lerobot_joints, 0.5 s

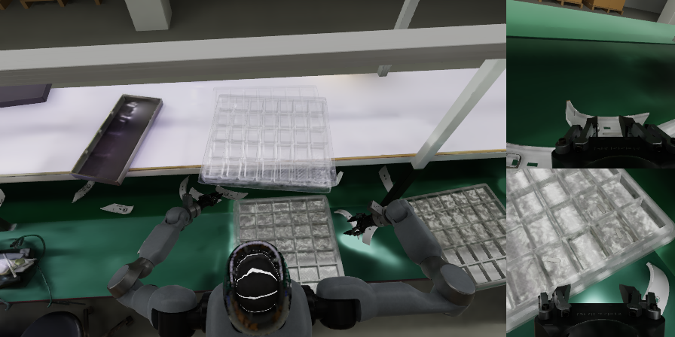R joints -43 6 -16 84 34 -11 -61, 391 -448 115, 19 46 -87, 87 -48 -6, 67. L joints 41 -44 16 -76 -64 17 15, 638 161 82, 66 -58 -47, -49 -81 31, 29. Camera -137 3 1429, 56 -2 -83, -6 -100 -2
{"right_j1.pos": -42.9, "right_j2.pos": 6.3, "right_j3.pos": -15.5, "right_j4.pos": 83.8, "right_j5.pos": 33.5, "right_j6.pos": -10.6, "right_j7.pos": -60.6, "right_grip.pos": 66, "left_j1.pos": 40.6, "left_j2.pos": -44.0, "left_j3.pos": 15.7, "left_j4.pos": -75.5, "left_j5.pos": -64.1, "left_j6.pos": 16.9, "left_j7.pos": 15.3, "left_grip.pos": 29}

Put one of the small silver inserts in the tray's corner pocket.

{"right_j1.pos": -42.6, "right_j2.pos": 4.0, "right_j3.pos": -16.0, "right_j4.pos": 92.5, "right_j5.pos": 27.5, "right_j6.pos": -12.2, "right_j7.pos": -59.1, "right_grip.pos": 67, "left_j1.pos": 30.1, "left_j2.pos": -48.9, "left_j3.pos": 14.7, "left_j4.pos": -57.5, "left_j5.pos": -75.1, "left_j6.pos": 40.8, "left_j7.pos": 18.1, "left_grip.pos": 23}
